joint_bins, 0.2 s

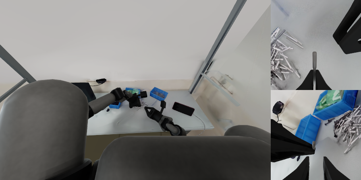R joints 39 18 -9 -129 46 29 -11, 430 -18 115, 76 61 -23, 21 -56 -80, 16. L joints -20 41 -45 -110 -4 34 -52, 460 29 106, 4 -55 -83, -100 -8 1, 2. Torso joints 700. Base. Camera 65 59 678, 70 0 -71, 0 -100 0

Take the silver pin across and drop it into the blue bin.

128 126 126 131 126 127 128 47 130 129 129 127 129 126 129 3 128 128 128 128
